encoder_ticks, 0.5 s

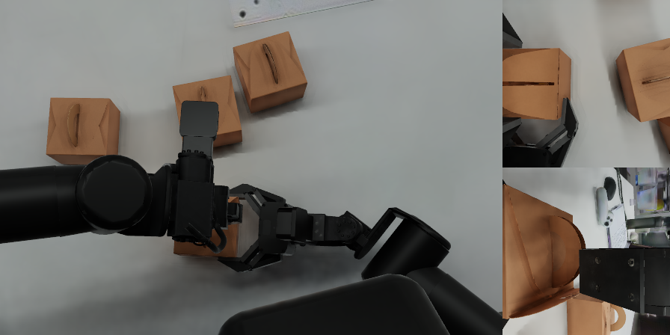R joints 17 -20 33 -103 6 -2 36, 237 72 44, 25 92 -31, 97 -26 1, 93. L joints -90 44 -116 -132 153 11 72, 252 88 141, 0 0 -100, -24 -97 0, 69. Camera 148 39 1050, 17 -4 -98, -20 -98 0
2237,1816,2424,880,2115,2024,2462,93,1021,2548,724,541,3791,2170,2864,69

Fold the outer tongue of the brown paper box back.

2237,1816,2424,880,2115,2024,2462,89,1010,2530,695,561,3786,2167,2834,52
